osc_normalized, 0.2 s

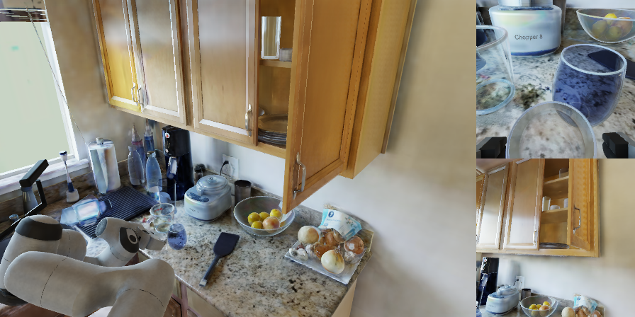R 376 495 72, 78 -4 -63, -4 -100 1, 77. Camera -247 -493 938, 70 59 -40, 64 -77 0

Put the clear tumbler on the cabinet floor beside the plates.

[-0.001, 0.001, -0.002, 0.000, 0.000, 0.000, -0.99]
